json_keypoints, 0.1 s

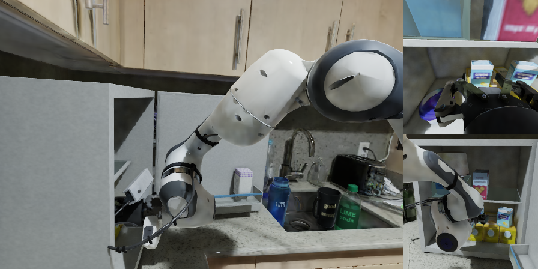R 743 265 156, 79 60 -14, 61 -79 2, 87. Camera 164 495 489, 63 -76 -17, -76 -65 6
{"arm": {"points": [648.6, 192.7, 173.2, 710.7, 307.0, 155.5, 775.5, 222.3, 157.2]}}

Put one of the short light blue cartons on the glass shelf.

{"arm": {"points": [660.3, 199.9, 166.5, 722.1, 314.6, 149.2, 787.2, 229.5, 149.5]}}
